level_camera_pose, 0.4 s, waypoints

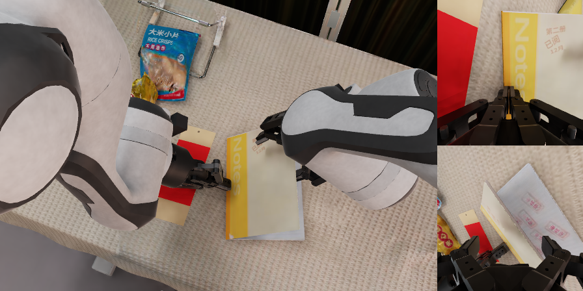R 107 753 324, -47 88 11, 68 44 -59, 85. L 6 815 296, 72 70 -2, 70 -72 -3, 1. Camera 837, 0 91 42, 100 0 0
R527688331453588511568544441085 L502704324572570498570428497001

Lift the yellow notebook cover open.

R527688331454588511568544441085 L501703323571571497571429497000
